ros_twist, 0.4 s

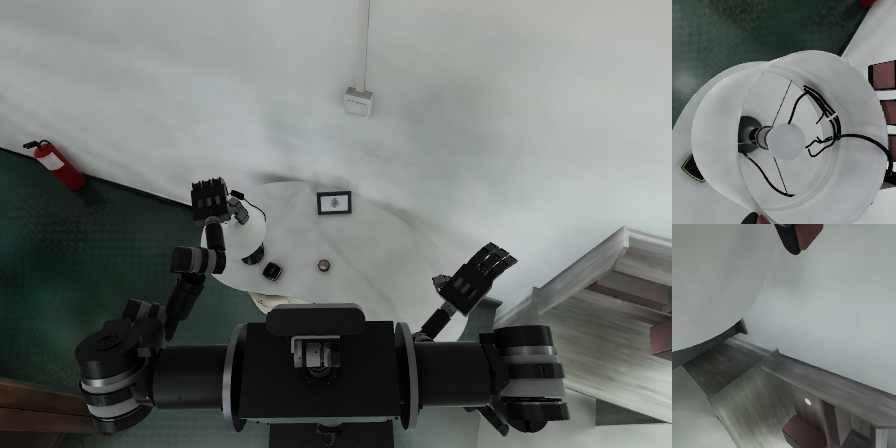R 360 -481 275, 94 0 -33, -1 -100 -1, 117, tips -37 84 167, 69 210 227, 65 238 202, 64 257 170. L 589 342 375, 64 -61 -46, -48 -79 38, 83, tips -56 -73 167, 8 -189 193, 1 -214 169, -8 -225 135. Camera -117 -38 1552, 48 0 -88, -1 -100 -1

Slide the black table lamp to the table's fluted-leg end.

right_twist: {linear: {x: 0.000, y: 0.000, z: 0.000}, angular: {x: 0.00, y: 0.00, z: 0.00}}
right_gripper: {position: 0.117}
right_thumb: {thumb_x: 0.000, thumb_y: 0.000, thumb_z: 0.000}
right_index: {index_x: 0.000, index_y: 0.000, index_z: 0.000}
right_middle: {middle_x: 0.000, middle_y: 0.000, middle_z: 0.000}
right_ring: {ring_x: 0.000, ring_y: 0.000, ring_z: 0.000}
left_twist: {linear: {x: 0.000, y: 0.000, z: 0.001}, angular: {x: 0.01, y: 0.01, z: 0.00}}
left_gripper: {position: 0.082}
left_thumb: {thumb_x: 0.006, thumb_y: -0.006, thumb_z: 0.000}
left_index: {index_x: -0.003, index_y: 0.001, index_z: -0.001}
left_middle: {middle_x: 0.000, middle_y: 0.000, middle_z: 0.000}
left_ring: {ring_x: 0.000, ring_y: 0.000, ring_z: 0.000}
